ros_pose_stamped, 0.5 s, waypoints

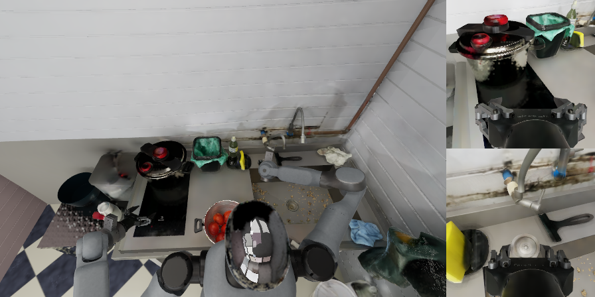R 635 -225 92, 68 -21 -70, -29 -96 0, 59. L 305 456 188, 74 -31 -59, -39 -92 1, 102. Camera -121 61 1114, 66 0 -75, -4 -100 -3
right_pose: {position: {x: 0.6351, y: -0.2249, z: 0.0917}, orientation: {x: 0.912, y: -0.135, z: 0.383, w: 0.059}}
right_gripper: {position: 0.0587}
left_pose: {position: {x: 0.3046, y: 0.4557, z: 0.1883}, orientation: {x: 0.875, y: -0.175, z: 0.442, w: 0.091}}
left_gripper: {position: 0.1018}

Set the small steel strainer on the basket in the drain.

right_pose: {position: {x: 0.5759, y: -0.2888, z: -0.0462}, orientation: {x: 0.925, y: -0.226, z: 0.300, w: 0.052}}
right_gripper: {position: 0.0485}
